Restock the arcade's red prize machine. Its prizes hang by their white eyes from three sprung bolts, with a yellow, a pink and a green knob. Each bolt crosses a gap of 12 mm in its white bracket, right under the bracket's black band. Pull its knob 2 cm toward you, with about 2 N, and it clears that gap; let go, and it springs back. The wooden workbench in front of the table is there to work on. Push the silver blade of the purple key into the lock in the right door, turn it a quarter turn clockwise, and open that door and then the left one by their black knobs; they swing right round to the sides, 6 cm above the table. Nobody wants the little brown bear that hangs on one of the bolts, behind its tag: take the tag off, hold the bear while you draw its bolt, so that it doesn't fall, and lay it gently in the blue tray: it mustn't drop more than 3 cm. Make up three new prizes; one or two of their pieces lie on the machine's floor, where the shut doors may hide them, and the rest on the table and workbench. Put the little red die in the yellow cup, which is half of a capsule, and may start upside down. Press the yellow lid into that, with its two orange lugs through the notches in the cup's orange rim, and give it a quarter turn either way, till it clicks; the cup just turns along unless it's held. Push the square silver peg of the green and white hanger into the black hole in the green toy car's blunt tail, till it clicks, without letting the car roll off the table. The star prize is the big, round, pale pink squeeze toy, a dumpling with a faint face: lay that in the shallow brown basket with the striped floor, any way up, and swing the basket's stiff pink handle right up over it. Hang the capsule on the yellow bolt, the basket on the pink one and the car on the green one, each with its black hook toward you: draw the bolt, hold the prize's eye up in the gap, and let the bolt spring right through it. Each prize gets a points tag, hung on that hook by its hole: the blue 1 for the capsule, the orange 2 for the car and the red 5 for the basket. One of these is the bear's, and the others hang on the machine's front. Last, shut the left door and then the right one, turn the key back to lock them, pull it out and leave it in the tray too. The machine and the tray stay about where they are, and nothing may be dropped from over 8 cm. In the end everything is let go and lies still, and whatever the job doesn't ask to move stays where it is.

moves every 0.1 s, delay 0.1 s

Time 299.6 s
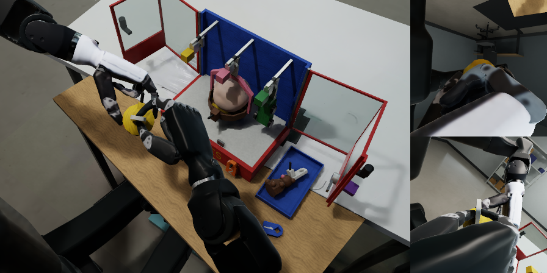C557 R472620342407522530512443581006e531627248 L468632352519528406597509523055e379586401

R501505503500492492498 L504499504500510508490
R501505503501492492498 L504498504499510508490
R501506503501491492498e498506511 L504499503498510508490
R501506504500491492498e498510513 L504501503498510508490
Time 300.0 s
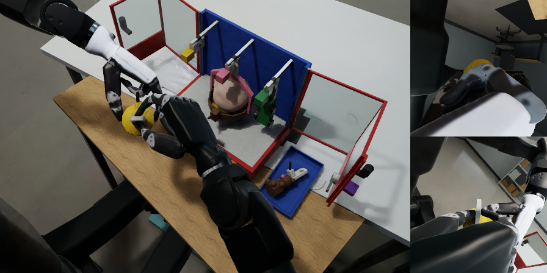C557 R472620342407531518495440580006e532625251 L469632352500527404598520506055e385582399

R501505504501492493498 L504502503498510508490
R501506504501492493498 L504502503497510509490
R501505504501492493498 L504502502497510509490
R502505505500492492498e496512518 L504502502497510509490
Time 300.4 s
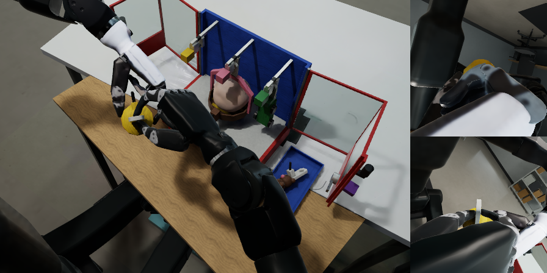C557 R471619342408539507479438576006e531627256 L469631352481524405594531488055e393583397

R502506504500492492498e494516519 L504503502497509510490
R502506505501492494498 L504503502496509510490
R502507505501492493498 L504504501496509510490
R502506505500493493498 L504504501496508509490
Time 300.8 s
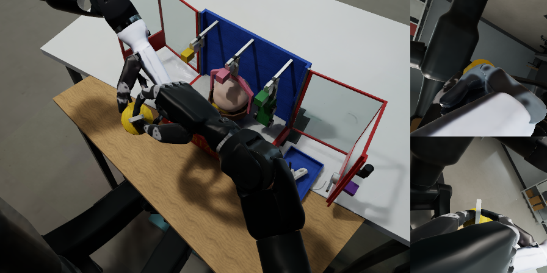C557 R471619342413548496463439570006e530630263 L469631352462518409587541472055e403584395

R502505505500495493498e492514519 L504503500497507509490
R501505504500498497498 L503502500497503506490
R501506505 L502503500498500503490
R502506504 L501502500498498502490
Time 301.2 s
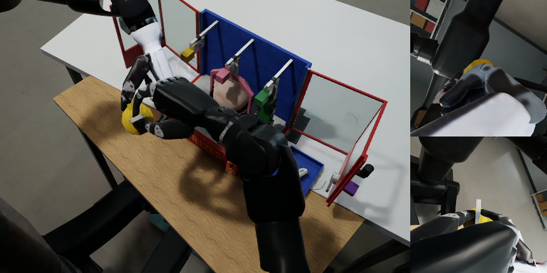C557 R471620342417554490454441566006e528632268 L470632352452514413580547463055e410587392

R502505504 L501501500498498502490
R502504504 L502501500498498502490
R502505504 L502501500498497502490
R502505503 L501501500498497502490
